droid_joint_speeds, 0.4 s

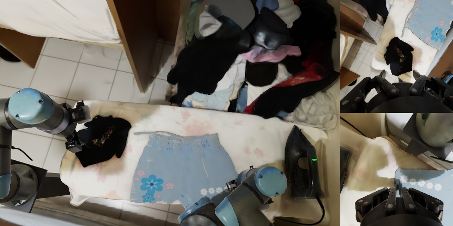R joints 56 -117 160 -134 -90 -67, 234 -392 22, 0 0 -100, -55 83 0, 9. L joints 23 -116 135 -109 -90 -190, 235 191 164, 0 1 -100, -83 -56 -1, 88. Camera 161 -147 984, 26 7 -96, 27 -96 0

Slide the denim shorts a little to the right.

[-0.14, -0.02, -0.02, 0.04, 0.00, -0.14, 1.00, 0.00, 0.00, 0.00, 0.00, 0.00, 0.00, 0.00]
